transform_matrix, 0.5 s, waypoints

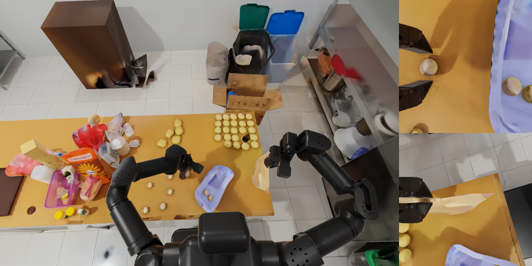R 393 -312 240, 0 0 -100, 27 96 0, 9. L 435 142 27, 0 0 -100, -83 56 0, 52. Camera 53 54 1228, 49 0 -87, -4 -100 -2
right matrix: -0.962 0.272 0.001 0.393 0.272 0.962 -0.003 -0.312 -0.001 -0.002 -1.000 0.240; gripper: 0.009
left matrix: -0.557 -0.830 -0.005 0.435 -0.830 0.557 0.000 0.142 0.003 0.004 -1.000 0.027; gripper: 0.052

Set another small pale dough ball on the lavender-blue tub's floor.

right matrix: -0.963 0.271 0.000 0.393 0.271 0.963 -0.003 -0.312 -0.001 -0.002 -1.000 0.240; gripper: 0.000
left matrix: -0.562 -0.827 -0.004 0.434 -0.827 0.562 -0.001 0.142 0.004 0.003 -1.000 0.018; gripper: 0.020
